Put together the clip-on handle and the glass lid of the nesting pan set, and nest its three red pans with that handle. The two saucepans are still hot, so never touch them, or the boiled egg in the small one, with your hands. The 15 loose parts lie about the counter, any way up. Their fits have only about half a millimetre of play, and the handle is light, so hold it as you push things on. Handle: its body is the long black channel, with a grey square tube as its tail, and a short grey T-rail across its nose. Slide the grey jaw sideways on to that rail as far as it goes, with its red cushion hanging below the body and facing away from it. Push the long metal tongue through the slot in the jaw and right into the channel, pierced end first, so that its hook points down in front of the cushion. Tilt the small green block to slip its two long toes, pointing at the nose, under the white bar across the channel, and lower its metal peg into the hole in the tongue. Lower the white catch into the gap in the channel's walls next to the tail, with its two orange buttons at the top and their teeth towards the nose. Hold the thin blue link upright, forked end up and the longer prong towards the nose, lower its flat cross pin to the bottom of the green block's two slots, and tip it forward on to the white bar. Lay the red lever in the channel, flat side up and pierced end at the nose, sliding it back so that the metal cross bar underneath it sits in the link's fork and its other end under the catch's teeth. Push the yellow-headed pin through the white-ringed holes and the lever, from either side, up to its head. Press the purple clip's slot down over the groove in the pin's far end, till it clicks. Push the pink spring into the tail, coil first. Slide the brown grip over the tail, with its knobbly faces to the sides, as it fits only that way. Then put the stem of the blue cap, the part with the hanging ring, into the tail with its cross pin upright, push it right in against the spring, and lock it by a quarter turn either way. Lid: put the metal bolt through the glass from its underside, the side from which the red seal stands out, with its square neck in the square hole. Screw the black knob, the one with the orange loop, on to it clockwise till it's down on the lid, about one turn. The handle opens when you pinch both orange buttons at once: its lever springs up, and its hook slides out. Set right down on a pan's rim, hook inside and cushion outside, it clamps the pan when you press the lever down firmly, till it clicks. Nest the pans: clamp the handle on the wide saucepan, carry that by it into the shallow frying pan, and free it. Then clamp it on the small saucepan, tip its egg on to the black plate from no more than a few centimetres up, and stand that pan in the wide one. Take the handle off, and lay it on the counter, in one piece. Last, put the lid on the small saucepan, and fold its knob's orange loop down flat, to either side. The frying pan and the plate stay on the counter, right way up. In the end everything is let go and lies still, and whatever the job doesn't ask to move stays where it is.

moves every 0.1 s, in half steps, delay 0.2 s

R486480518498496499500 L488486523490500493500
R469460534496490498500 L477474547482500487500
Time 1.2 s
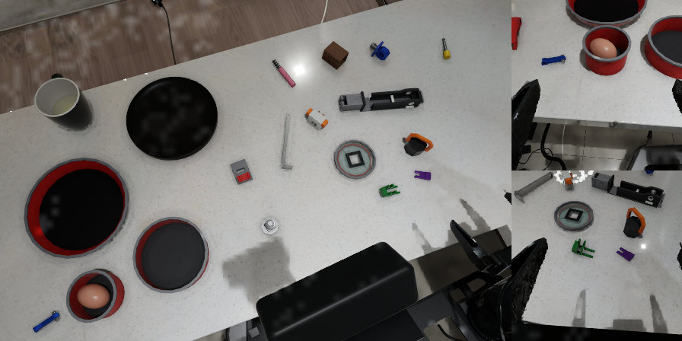C572 R591639280458532585590500544101 L440641211460535585591503542101

R474470528495492498500 L484480541483502488500
R470476533495490498500 L482488545485502489500
R463470543497490497500 L477488556486500492500
R467478535495490496500 L488492552488504492500
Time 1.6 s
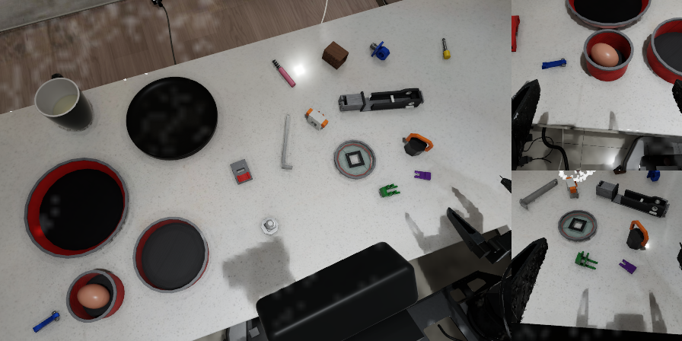C572 R587634285456534583588500547101 L435638217460545580590502544101

R467484540495494496500 L484504550486502492500
R460480550498492499500 L480508559485500489500
R466484542498492499500 L478510549486496492500
R471498546495496496500 L486518551488500492500
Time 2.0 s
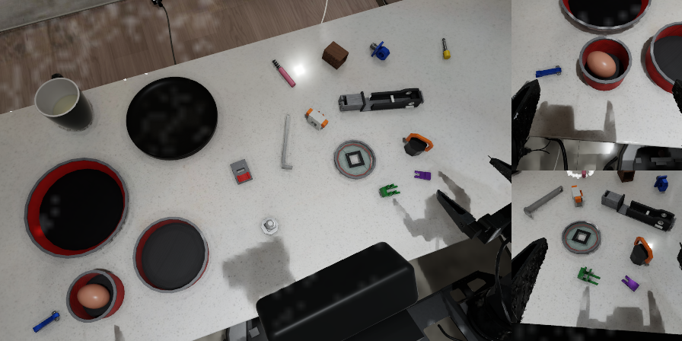C572 R580630293451536579585500552101 L432638227464554576590501543101

R463500553495494496500 L485522559488502492500
R466498542497492497500 L488520547490502493500
R466508542497492497500 L497512521494502495500
R458508549496492498500 L502498505
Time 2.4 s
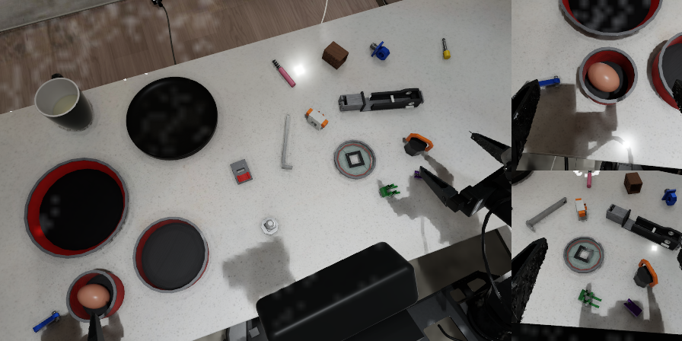C572 R575630302450539577584500554101 L429642236466562571590501543101

R467510540496494498500 L503496503
R462516540496492498500 L501498503
R457520547496490498500 L503498503
R466520537496492498500
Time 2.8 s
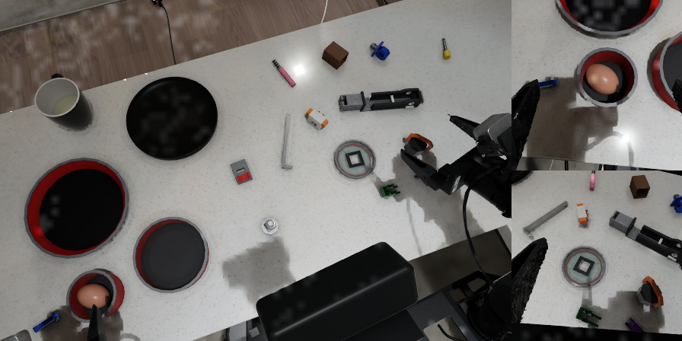C572 R569631310448540575582500557101 L429642237467562571591501542101

R470524533496494498500
R468520532498494499500
R466524533498492499500
R476516520498494499500
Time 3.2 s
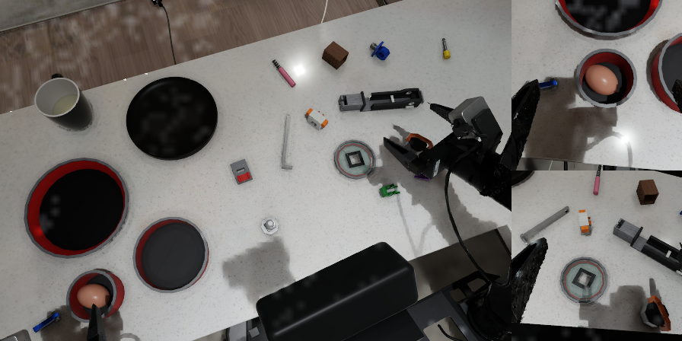C572 R563635317446543572580500560101 L429641237467562571591500542101

R482514516
R482512516500496500500
R480512515
R483512512500494500500
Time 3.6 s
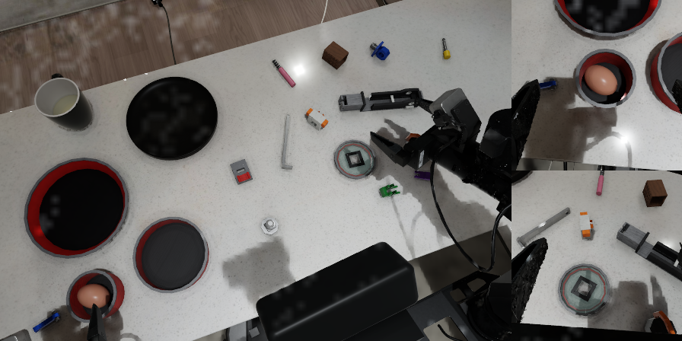C572 R560639321445544571579500562101 L429641237467562571591500542101

R484508510
R487506509
R487506509
R488506512500496500500
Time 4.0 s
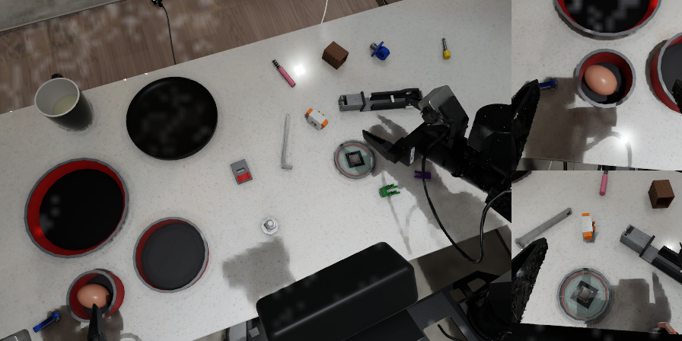C572 R558641322443545569578501563101 L429641237467562571591500542101

R488504508
R493500506
R496498500
R496496500
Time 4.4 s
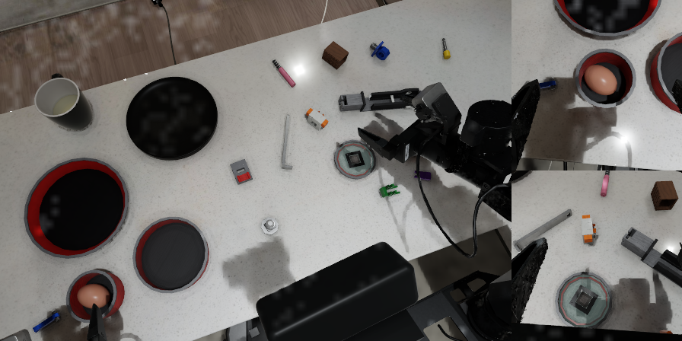C572 R557642324442545568577501564101 L429641237467562571591500542101

R496496500
R497496501
R497496501
hold
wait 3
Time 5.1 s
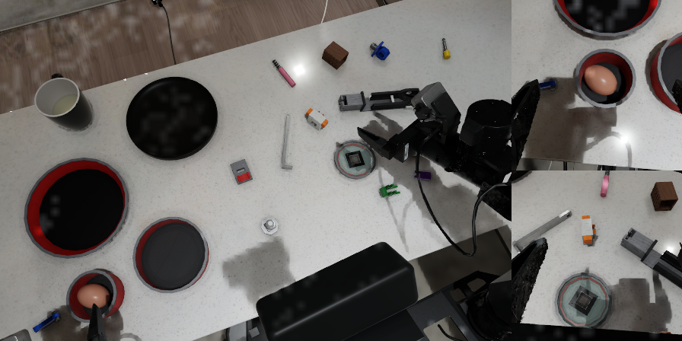C572 R556642324442545568577501564101 L429641237467562571591500542101

R506504507488508503460
R509510513474518508460
R511512518469522510466
R513510521472522509485
R513510521472522509495
